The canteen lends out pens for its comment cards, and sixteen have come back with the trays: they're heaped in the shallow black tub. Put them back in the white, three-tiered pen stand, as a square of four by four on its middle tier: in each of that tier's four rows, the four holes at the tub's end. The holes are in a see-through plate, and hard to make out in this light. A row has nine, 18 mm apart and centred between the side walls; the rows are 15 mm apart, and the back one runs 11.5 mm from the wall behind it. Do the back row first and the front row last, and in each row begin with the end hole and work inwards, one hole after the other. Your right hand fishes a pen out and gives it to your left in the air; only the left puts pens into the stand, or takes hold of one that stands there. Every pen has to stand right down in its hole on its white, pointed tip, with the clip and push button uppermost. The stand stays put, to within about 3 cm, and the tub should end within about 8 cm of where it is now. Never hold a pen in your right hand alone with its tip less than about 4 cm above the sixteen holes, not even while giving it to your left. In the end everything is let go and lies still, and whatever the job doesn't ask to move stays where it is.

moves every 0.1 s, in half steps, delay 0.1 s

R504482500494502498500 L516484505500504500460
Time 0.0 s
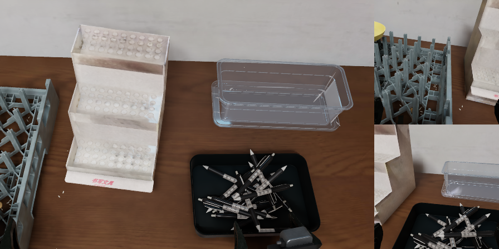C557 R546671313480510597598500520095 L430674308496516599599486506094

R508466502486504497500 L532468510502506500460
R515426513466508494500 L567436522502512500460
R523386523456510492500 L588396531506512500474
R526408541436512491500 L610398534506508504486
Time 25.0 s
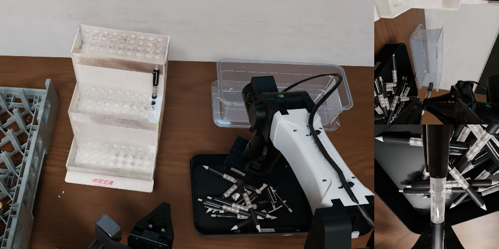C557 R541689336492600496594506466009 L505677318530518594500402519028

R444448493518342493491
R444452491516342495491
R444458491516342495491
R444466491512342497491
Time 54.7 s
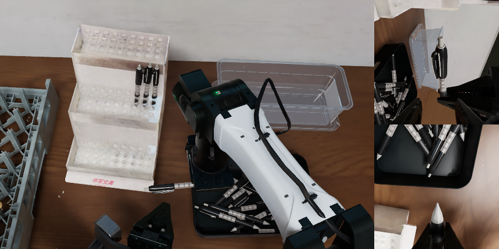C557 R522680331503600499513498401009 L505677318530518594499402519028

R482496501
R486496501
R492498500
R496500498
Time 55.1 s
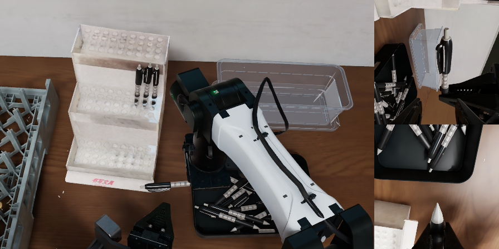C557 R520679332501600499512499401009 L505677318530517594499402519028

hold
hold
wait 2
L514496531500502496500
L527494562500502492500
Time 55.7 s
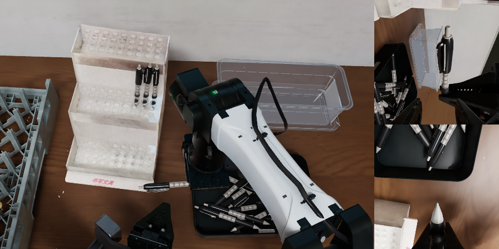C557 R520679331500600498512498401009 L505676319530517594498402518028

L523500553
L508512528
L502514508
L498512506
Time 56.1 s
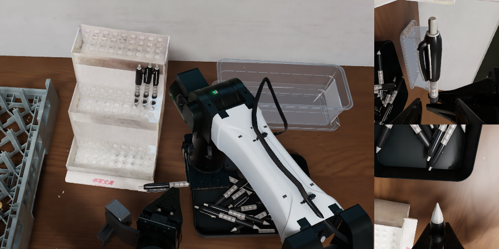C557 R520679331500600498512498401009 L509675324531515594495402518028

L496512508
L496512508
L496510506
L498504502
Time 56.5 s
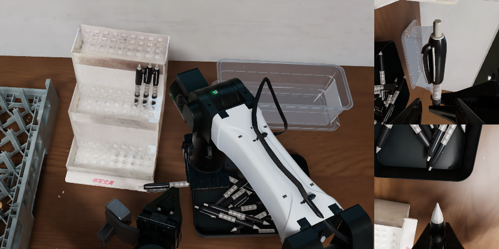C557 R520679331500600498512498401009 L508676325531516594496402518028

L503504512
L507504524
L508504528
L511502527
